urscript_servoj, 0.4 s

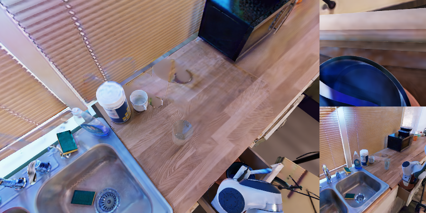R joints -6 -8 5 -168 -35 143 -100, 265 -56 170, -21 -36 -91, 3 93 -37, 7. Camera 511 168 1025, 27 -35 -90, -79 -61 0
servoj([-0.1004, -0.1356, 0.0932, -2.9276, -0.6142, 2.5006, -1.7380])
rq_move(233)

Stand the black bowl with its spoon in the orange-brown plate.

servoj([-0.1857, 0.0423, 0.0335, -2.8941, -1.1263, 2.7276, -1.3130])
rq_move(251)
